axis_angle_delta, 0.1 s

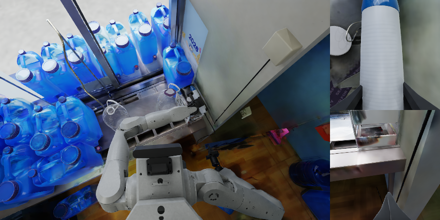R 236 -403 81, 95 14 -28, 15 -99 0, 0. L 561 -324 321, 55 -40 -73, 19 -79 58, 45. Camera 73 -28 1518, 34 -2 -94, -9 -100 -1

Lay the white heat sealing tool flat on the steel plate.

right position: 0.0 0.0 0.0
left position: 0.0 0.0 0.0; rotation: -0.35 -0.52 0.78 0.1; gripper: 0.0
